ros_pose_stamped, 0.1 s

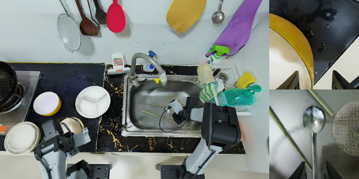R 324 -256 75, 28 18 -94, 63 -78 4, 23. L 127 300 235, 13 7 -99, -86 -49 -15, 41. Camera 63 14 1003, 43 -1 -90, 1 -100 1
right_pose: {position: {x: 0.3240, y: -0.2563, z: 0.0746}, orientation: {x: -0.928, y: -0.332, z: -0.166, w: 0.038}}
right_gripper: {position: 0.0228}
left_pose: {position: {x: 0.1265, y: 0.3003, z: 0.2355}, orientation: {x: -0.863, y: 0.499, z: -0.036, w: 0.064}}
left_gripper: {position: 0.0414}

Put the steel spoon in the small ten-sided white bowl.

right_pose: {position: {x: 0.3241, y: -0.2564, z: 0.0746}, orientation: {x: -0.928, y: -0.332, z: -0.166, w: 0.037}}
right_gripper: {position: 0.0238}
left_pose: {position: {x: 0.1234, y: 0.2994, z: 0.2313}, orientation: {x: -0.863, y: 0.501, z: -0.029, w: 0.056}}
left_gripper: {position: 0.0420}
